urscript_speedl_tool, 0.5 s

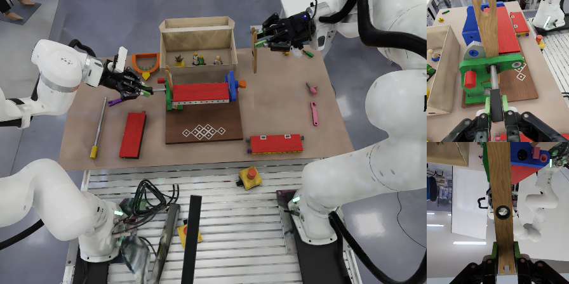R 131 584 632, -95 19 -23, 26 15 -95, 27. L -254 762 572, 77 64 3, 4 0 -100, 17. Camera 939, -1 90 43, 100 1 0

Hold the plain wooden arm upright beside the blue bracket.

speedl(in_tool([-0.037, -0.015, 0.087, 0.22, -0.21, 0.22]), a=5) # right
rq_move(255) # right
speedl(in_tool([0.000, 0.000, 0.000, 0.00, 0.00, 0.00]), a=5) # left
rq_move(254) # left
